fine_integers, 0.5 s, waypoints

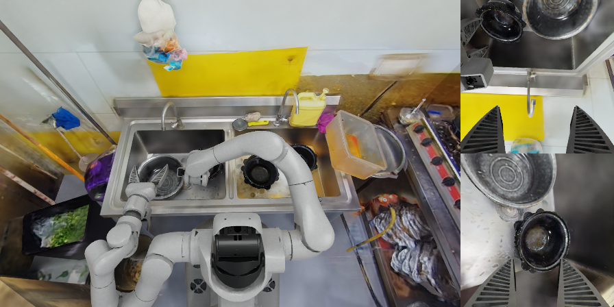R 425 151 241, 51 2 -86, 86 -8 50, 73. L 326 337 464, 93 0 -37, -1 100 -4, 119. Camera -133 26 1339, 51 -1 -86, -1 -100 1
42481,15128,24077,20040,18670,5672,7316,32553,33739,46393,-386,19442,-304,11884

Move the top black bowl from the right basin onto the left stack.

done
